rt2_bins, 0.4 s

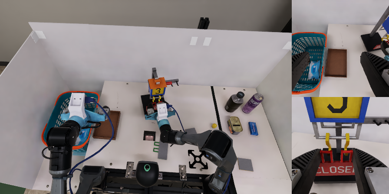R 385 0 131, 94 24 -26, 24 -97 0, 57. L 217 288 328, 78 -1 -63, 0 -100 3, 97. Camera -142 44 952, 57 2 -82, 6 -100 1

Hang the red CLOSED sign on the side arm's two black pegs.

0 122 125 129 128 130 128 212 128 128 128 128 128 128 0
